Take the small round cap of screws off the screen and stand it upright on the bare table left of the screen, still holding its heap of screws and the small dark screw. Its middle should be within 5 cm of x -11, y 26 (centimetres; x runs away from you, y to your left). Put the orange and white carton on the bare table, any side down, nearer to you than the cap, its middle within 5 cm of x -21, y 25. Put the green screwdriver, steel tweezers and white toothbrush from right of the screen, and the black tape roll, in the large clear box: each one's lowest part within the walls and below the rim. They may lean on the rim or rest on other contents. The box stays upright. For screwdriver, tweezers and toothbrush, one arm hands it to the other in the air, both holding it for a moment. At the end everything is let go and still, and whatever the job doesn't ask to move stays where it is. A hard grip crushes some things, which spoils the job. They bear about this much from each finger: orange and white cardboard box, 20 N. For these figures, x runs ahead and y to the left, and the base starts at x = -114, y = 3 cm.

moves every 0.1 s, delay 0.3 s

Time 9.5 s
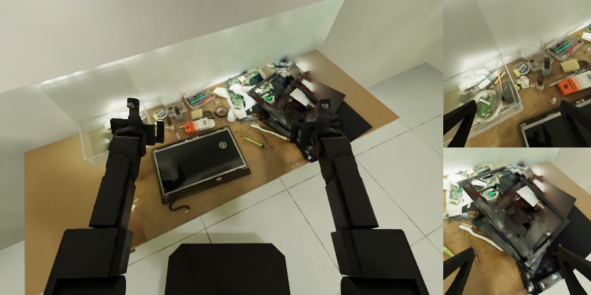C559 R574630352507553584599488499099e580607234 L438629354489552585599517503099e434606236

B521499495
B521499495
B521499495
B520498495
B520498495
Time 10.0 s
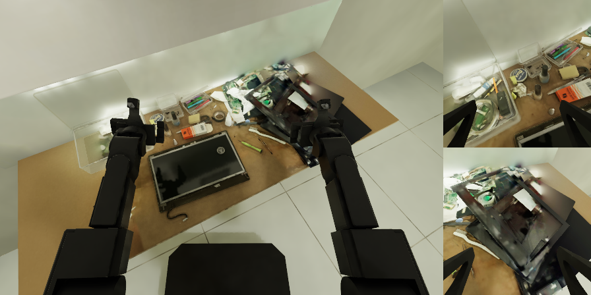C560 R571630348506553584599488501099e579606231 L436628348488552585599517504099e433606230

B520498495
B520499495
B520499495
B520499495
B520499494
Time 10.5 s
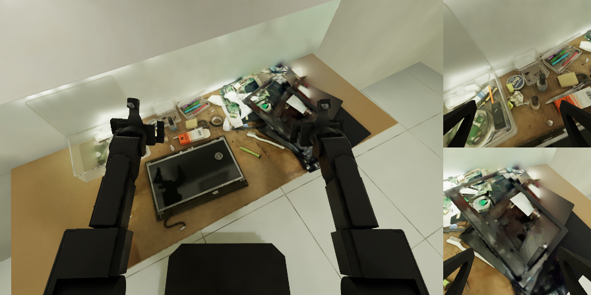C560 R572630348505553585599488501099e580606230 L437628347487552585598517505099e434606228

B520499495
B520499495
B521499495
B521499495
B521499495
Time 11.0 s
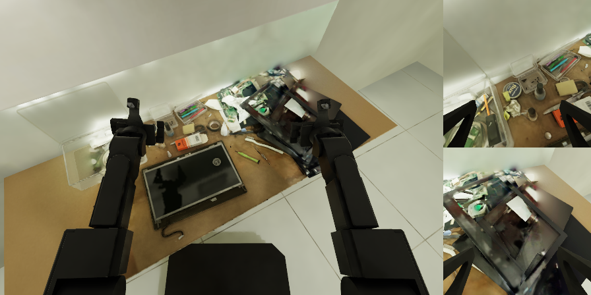C559 R570631351506553584599488500099e578607234 L435629352488552585599517504099e432607234

B520499495
B520499495
B520499495
B520499495
B520499494
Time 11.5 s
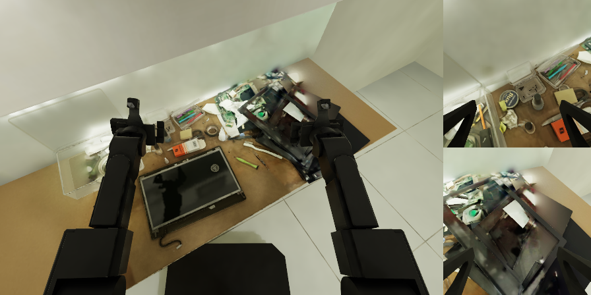C561 R569633348506553584599488500099e577610230 L434632348488552585599517504099e431610230

B520498494
B520498495
B520498495
B521499495
B521499495
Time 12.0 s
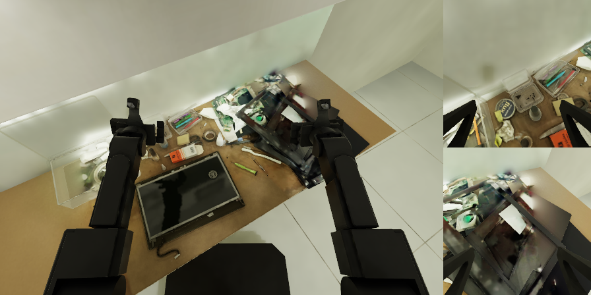C560 R574631348508553584599488498099e578608230 L438630351490552585599517502099e432608234

B521499495
B520499495
B520499495
B520499495
B520499495
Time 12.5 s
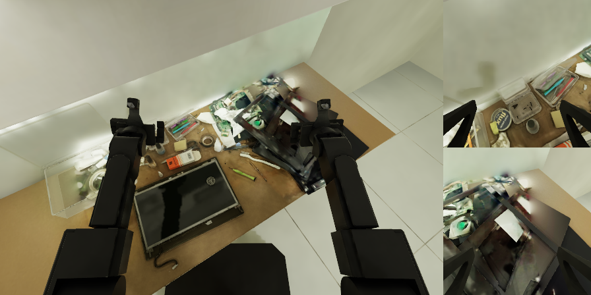C559 R574629351507553584599488499099e580606233 L439628353489552585599517503099e434605235

B520499495
B521499495
B521499495
B521499495
B520499495
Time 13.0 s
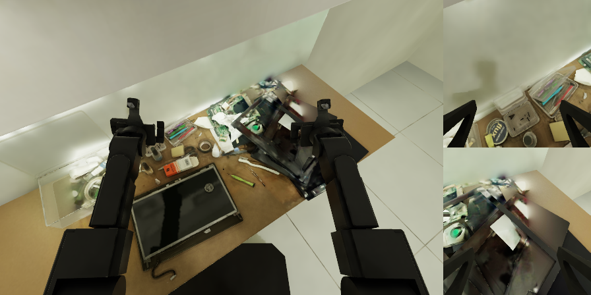C560 R571629350506553584599488500099e578606232 L435628351488552585599517504099e432606233

B520499495
B520499495
B515499496
B510499497
B506499499
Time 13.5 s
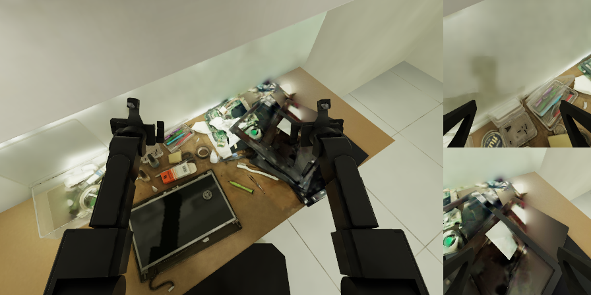C560 R573631350506553584599488500099e580608232 L438630350488552585599517504099e434608232

hold
hold
hold
hold
L504501496498501500460
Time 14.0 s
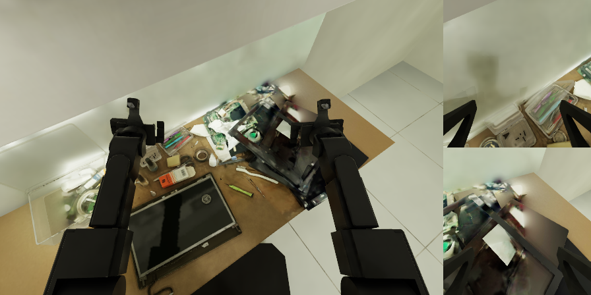C560 R574636350506553584599488501099e583613232 L439635349487552585598517505099e437612231

L507502493496502501460
L516504484492506502470
L524508475488509503490
L532512465484511504500
L534513459480513505500
L537511458480515505500
